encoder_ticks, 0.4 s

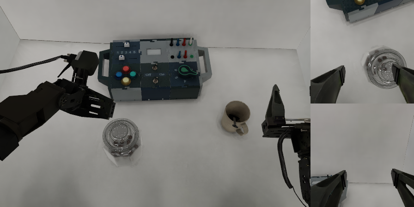R joints 0 -55 68 -1 -14 -2, 292 -290 384, 100 2 0, 2 -100 4, 66. L joints -25 -16 35 0 46 -10, 315 148 243, 37 -16 -91, -26 -96 7, 66. Camera -4 -13 869, 47 1 -88, 3 -100 0
2052,1424,2821,2042,1889,2021,66,1769,1867,2441,2048,2576,1930,66

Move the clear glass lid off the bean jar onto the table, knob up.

2052,1424,2821,2042,1889,2021,66,1683,1978,2331,2048,2754,1896,66
